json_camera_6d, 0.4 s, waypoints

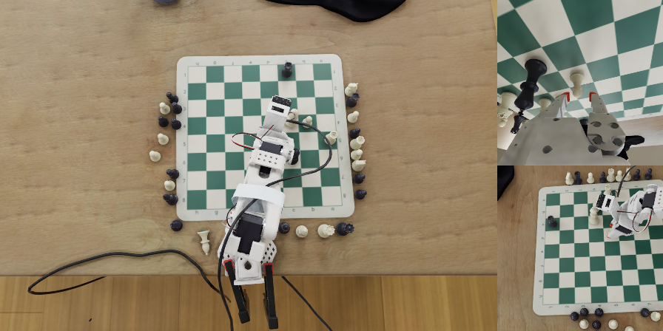R 44 -56 702, 11 -22 97, -95 -30 4, 24. Camera 715, 1 -21 -98
{"arm": {"position": [0.044, -0.056, 0.702], "rotation": [-0.285, 0.928, 0.241, -0.953, -0.302, 0.035], "gripper": 0.024}}

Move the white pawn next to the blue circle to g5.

{"arm": {"position": [0.043, -0.055, 0.704], "rotation": [-0.286, 0.928, 0.239, -0.953, -0.302, 0.035], "gripper": 0.024}}
